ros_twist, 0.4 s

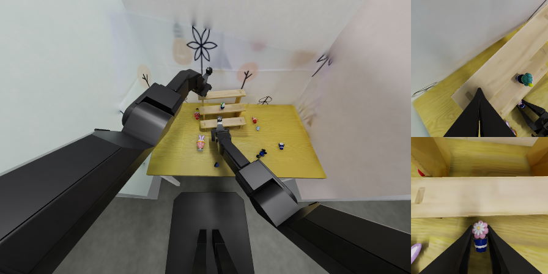R 609 -55 20, 66 3 -75, 8 -100 3, 27. L 779 27 179, 41 -31 -86, -62 -79 -1, 0. Base. Camera 219 26 642, 50 0 -87, 0 -100 0

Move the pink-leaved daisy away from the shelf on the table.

right_twist: {linear: {x: -0.074, y: -0.004, z: 0.047}, angular: {x: 0.01, y: 0.00, z: -0.02}}
right_gripper: {position: 0.000}
left_twist: {linear: {x: 0.000, y: -0.002, z: 0.000}, angular: {x: 0.01, y: 0.00, z: 0.00}}
left_gripper: {position: 0.000}
cmd_vel: {linear: {x: 0.000, y: 0.000}, angular: {z: 0.000}}
